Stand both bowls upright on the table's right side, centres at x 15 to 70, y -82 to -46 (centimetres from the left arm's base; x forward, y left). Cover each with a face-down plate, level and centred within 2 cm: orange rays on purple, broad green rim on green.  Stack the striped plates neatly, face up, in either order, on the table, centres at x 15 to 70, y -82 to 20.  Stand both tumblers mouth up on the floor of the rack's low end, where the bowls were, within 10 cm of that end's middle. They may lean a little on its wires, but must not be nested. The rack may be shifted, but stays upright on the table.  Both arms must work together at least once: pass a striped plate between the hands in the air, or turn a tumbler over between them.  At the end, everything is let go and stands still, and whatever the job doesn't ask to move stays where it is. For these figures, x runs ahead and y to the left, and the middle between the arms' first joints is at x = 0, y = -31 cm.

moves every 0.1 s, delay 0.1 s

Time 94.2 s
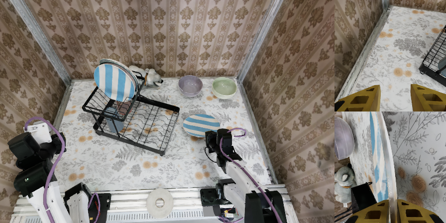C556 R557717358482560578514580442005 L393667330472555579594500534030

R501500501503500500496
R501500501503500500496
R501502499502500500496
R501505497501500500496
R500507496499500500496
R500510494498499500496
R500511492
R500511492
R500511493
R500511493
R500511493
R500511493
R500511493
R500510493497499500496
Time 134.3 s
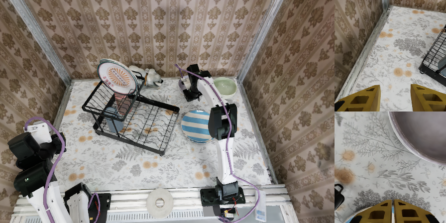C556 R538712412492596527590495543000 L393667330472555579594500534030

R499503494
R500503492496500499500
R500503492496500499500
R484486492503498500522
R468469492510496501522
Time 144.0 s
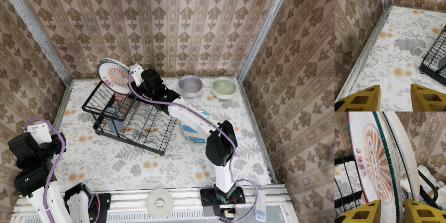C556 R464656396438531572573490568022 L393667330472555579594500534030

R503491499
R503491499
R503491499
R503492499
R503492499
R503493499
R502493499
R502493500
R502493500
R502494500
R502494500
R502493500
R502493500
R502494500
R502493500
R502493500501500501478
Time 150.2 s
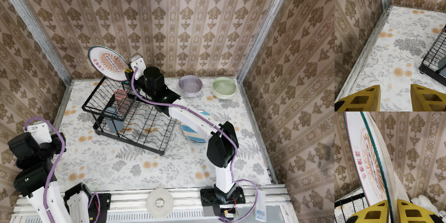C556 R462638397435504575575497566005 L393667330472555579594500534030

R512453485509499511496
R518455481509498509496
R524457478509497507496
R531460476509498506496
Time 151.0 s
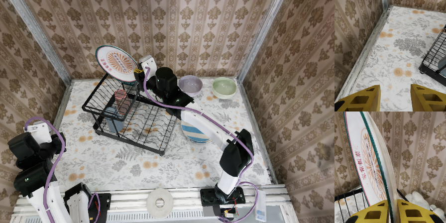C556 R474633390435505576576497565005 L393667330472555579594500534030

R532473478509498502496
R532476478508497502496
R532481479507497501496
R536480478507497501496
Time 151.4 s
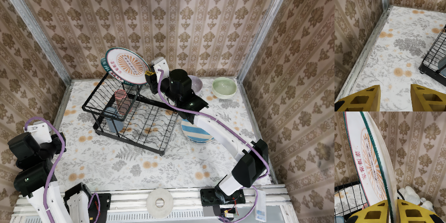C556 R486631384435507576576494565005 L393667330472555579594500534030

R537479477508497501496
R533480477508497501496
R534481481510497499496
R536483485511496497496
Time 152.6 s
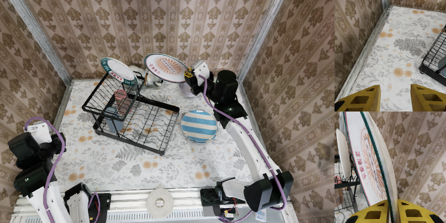C556 R524629385439505579574468559005 L393667330472555579594500534030

R520497517522495486496
R522499518523497485496
R524499518525497483496
R516497514522496486496
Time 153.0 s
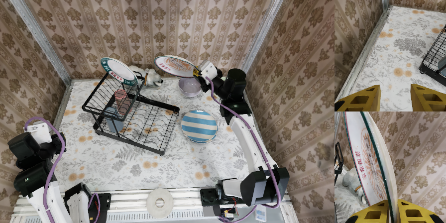C556 R533631390440503580569451553005 L393667330472555579594500534030

R518500518523497484496
R519503521524497482496
R514502517521497485496
R516508521521499484496
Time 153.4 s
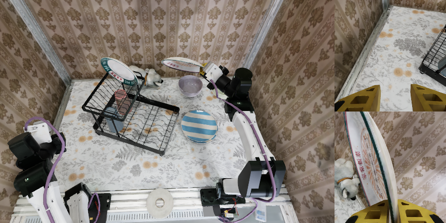C556 R541633396439499580560434545005 L393667330472555579594500534030

R517512525522500483496
R512508521520499485496
R513511526521500484496
R513511529524501482496
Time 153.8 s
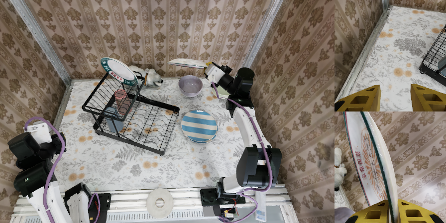C556 R546638403440497580551422536005 L393667330472555579594500534030

R513510535528501481496
R513508538529502480496
R511507537529504481496
R508503533530504481496
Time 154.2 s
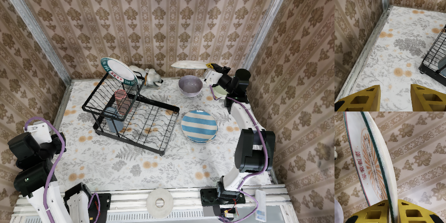C556 R550649414440496580539412525005 L393667330472555579594500534030

R506498528530505482496
R506501527529506483496
R506506527528507483496
R506509526527507484496
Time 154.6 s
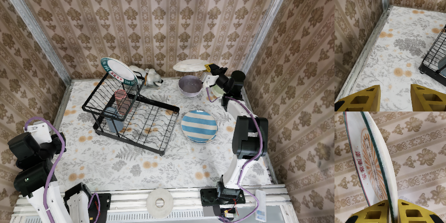C556 R551658423440492580526404510005 L393667330472555579594500534030

R505515524526507485496
R503518521526507485496
R502513517524507486496
R502512512523506488496
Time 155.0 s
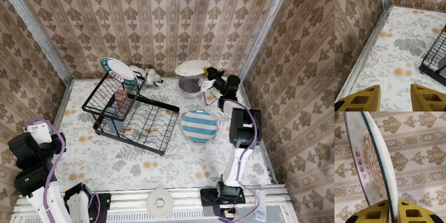C556 R552670430442490581514401498005 L393667330472555579594500534030

R500512509522505490496
R499511505519504492496
R499514502516504495496
R499511500513503496496
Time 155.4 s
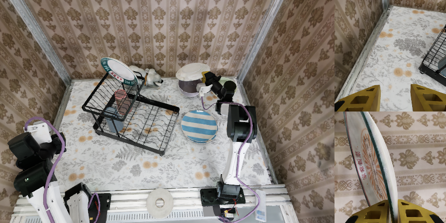C556 R553680433442488581507401490005 L393667330472555579594500534030

R499511498512503497496
R500512497510503498496
R500514497509503498496
R499519497504502499496
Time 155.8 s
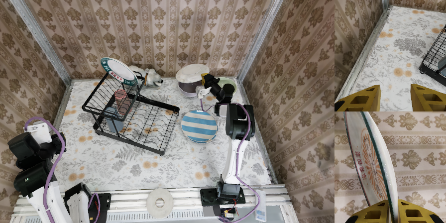C556 R552684434442486580505401486005 L393667330472555579594500534030

R498522497501502500496
R498522497499501500496
R498519498
R498519498498501500496
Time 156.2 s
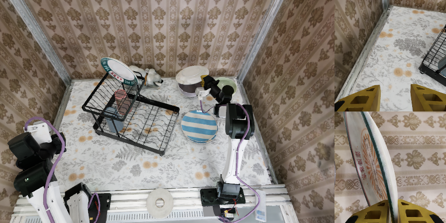C556 R552687433442487581505401487005 L393667330472555579594500534030

R497522499497501500496
R497525499496500500496
R497527499495500500496
R497528499494500501496
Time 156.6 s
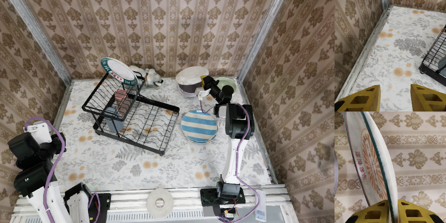C556 R552688434442488581505401489005 L393667330472555579594500534030

R497527498495500501496
R497525498496500500496
R497523498497500500496
R496521498
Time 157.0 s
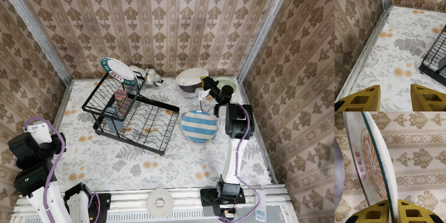C556 R552690434443491581506400493005 L393667330472555579594500534030

R496519497
R496519497
R496518497
R496518497
R497518497
R496518497
R496518497
R496518497
R496518497
R496518497
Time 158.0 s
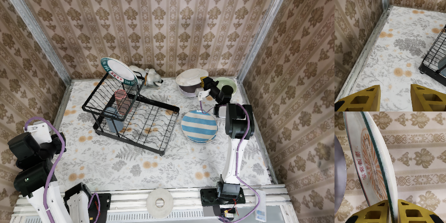C556 R552691434442492581506400494005 L393667330472555579594500534030

R497515498
R499507499
R501496499504500499496
R502491499505501499496
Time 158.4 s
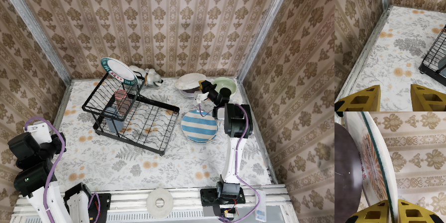C556 R551697433442495581506400499005 L393667330472555579594500534030

R501491499505501499496
R501491499505501499496
R502491499505501499496
R502491499505501499496
R502491500505501499496
R502491500505501499496
R502491500505501499496
R503499497500500499530
R503507493496500498530
R503517491491499498521
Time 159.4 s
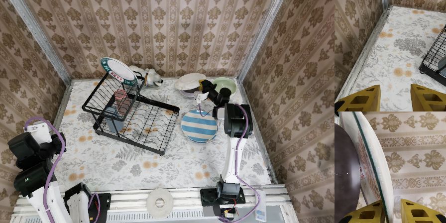C556 R551697433442494581506400497024 L393667330472555579594500534030

R502526488486498498500
R506530486484498496500
R509535482483498494500
R509539483483498495500
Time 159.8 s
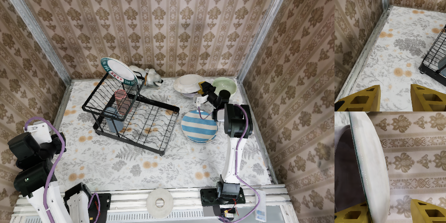C556 R551703431442501581503400503035 L393667330472555579594500534030

R508540485484498496500
R505540488485497497500
R503545488485497498500
R503552488484497498500
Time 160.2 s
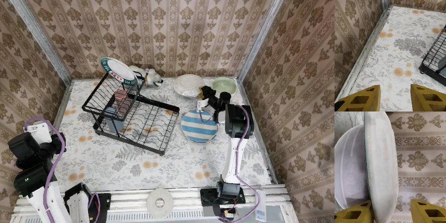C556 R553709429442508581497400508035 L393667330472555579594500534030

R503561489482498498500
R504550492485499499500
R504538496488500500500
R504528499490500500500
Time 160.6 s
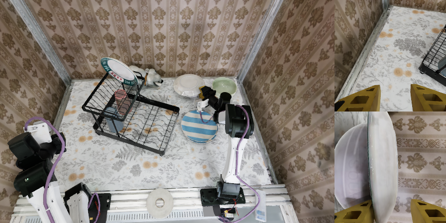C556 R553709428442507581494400505035 L393667330472555579594500534030

R504517502493501500500
R504518501492500500500
R504518501492500500500
R504518501492500500500
R504518501492500500500
R504518501492500501500
R504518501492500501500
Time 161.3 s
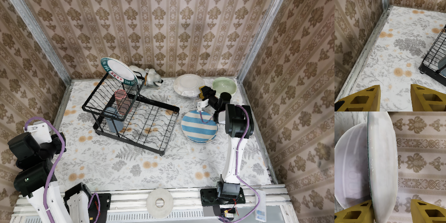C556 R553709429442507581493400504035 L393667330472555579594500534030

R503519500492500501500
R503519500492500501500
R502519499492500501500
R502519499492500501500
R503519499492500501500
R503519499492500501500
R502519499492500501500
R503513493491500500516
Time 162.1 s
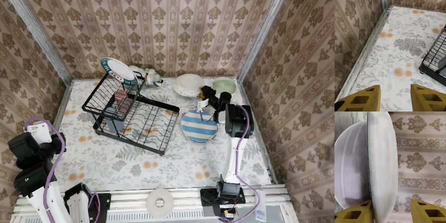C556 R553709429442507581493400504035 L393667330472555579594500534030

R504507488490499499516
R508509479485499499508
R511509471480499498500
R514489468481499500500
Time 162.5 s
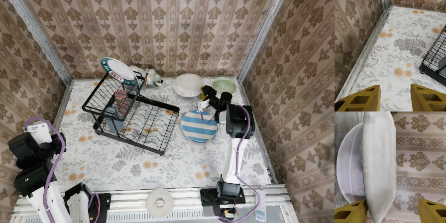C556 R555710427443512581491401508050 L393667330472555579594500534030

R514476466480499501500
R508466469480499505500
R503462472479499507500
R481471478477501512500
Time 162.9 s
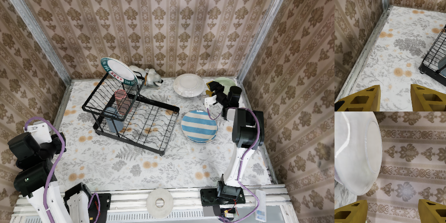C556 R561695422445517582489402514050 L393667330472555579594500534030

R462475486475504516500
R452485489475505517500
R448492490477505517500
R457495491479507516500
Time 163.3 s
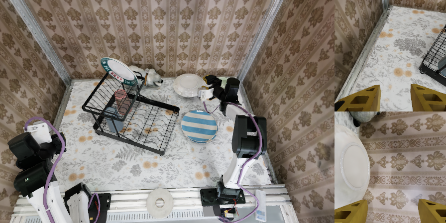C556 R550683420443521580499403525050 L393667330472555579594500534030

R478500492482508512500
R480494492484508511500
R475487490486508512500
R467481488487508513500
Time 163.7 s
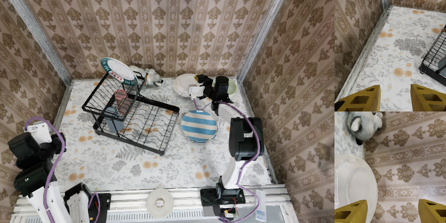C556 R540682419445526580510407536050 L393667330472555579594500534030

R471484488489505511500
R474483487489506512500
R476484486489507512500
R471482484488508514500
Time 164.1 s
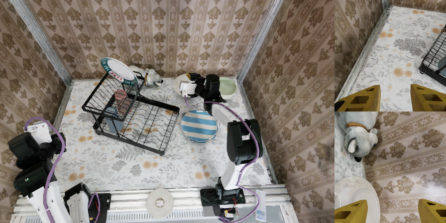C556 R528676417445524580520411541050 L393667330472555579594500534030

R476484485490506511500
R476482483490506512500
R477481482490507512500
R473479479489507514500
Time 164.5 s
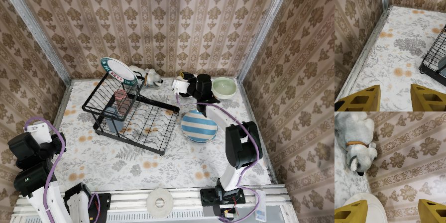C556 R518672413446523581530416545050 L393667330472555579594500534030

R479482482491505511500
R480481480491505512500
R481481478490507513500
R476479475490507515500
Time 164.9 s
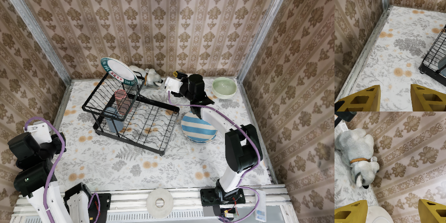C556 R509666409446521581540422547050 L393667330472555579594500534030

R481482478491505512500
R483480477492505513500
R485480476491507514500
R481477472490507515500
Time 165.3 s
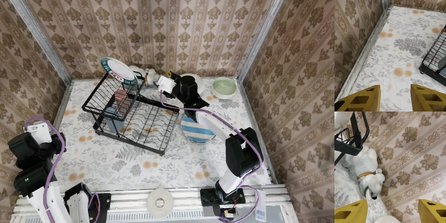C556 R501661403446518582551429549050 L393667330472555579594500534030

R485481475492505512500
R488479474492505513500
R490480473491506514500
R487478470490506516500
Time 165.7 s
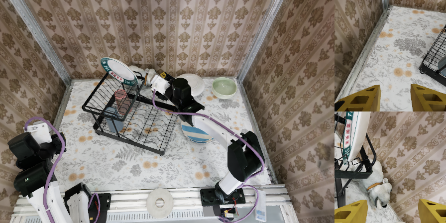C556 R493655396446515583560439551050 L393667330472555579594500534030

R483475464490505518500
R485474462490506519500
R491477466490506517500
R488488478489506515500
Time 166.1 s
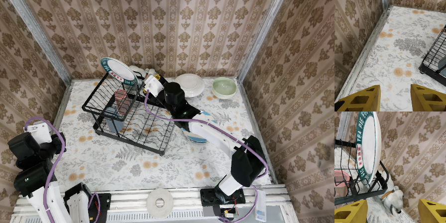C556 R485648386445511583570453553050 L393667330472555579594500534030

R487499489489506513500
R489507495490505509500
R491515506491504504500
R491519512493503501500
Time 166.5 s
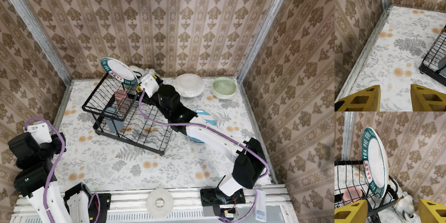C556 R480642381446508584578466553050 L393667330472555579594500534030

R492517514495501500500
R493513511496500500500
R495507509497500501500
R496503509
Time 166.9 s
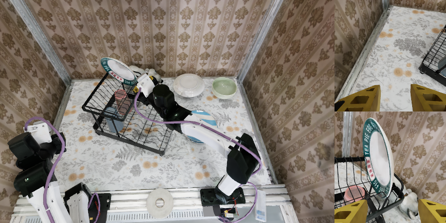C556 R477646385447511584578468553050 L393667330472555579594500534030

R497502508
R499506504
R502510500497500499500
R503510499497500498500
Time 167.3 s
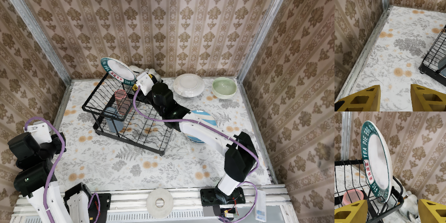C556 R476645386447509584579469553050 L393667330472555579594500534030

R502511499496500498500
R502511499496500498500
R502511499496500498500
R502511499496500498500
R502511499496500498500
R502511499497500498500
R502511499497500498500
R502510499497500498500
R502511499497500498500
R502511499497500498500
R502511499497500497500
R502511499497500497500
R502511499497499497500
R502510499497500497500
R502510499497500498500
R495510511499499499476
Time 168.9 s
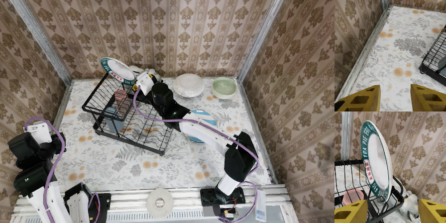C556 R476646386447510584579469553050 L393667330472555579594500534030

R488511524500499499476
R483516534500499499488
R480517537
R481512531501498499500
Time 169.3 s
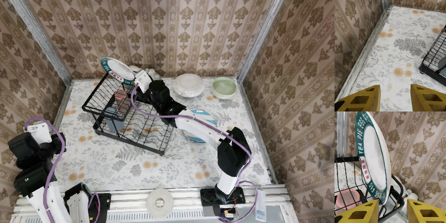C556 R473651393449513585579469552027 L393667330472555579594500534030

R482504526502497500500
R486495517503497501500
R488497514502497500500
R489502513
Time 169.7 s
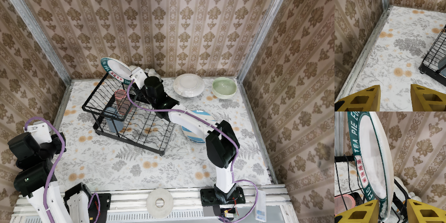C556 R469654401449513585579469552027 L393667330472555579594500534030

R489506515500498498500
R490510513499498497500
R493508509499498497500
R495507504499498497500
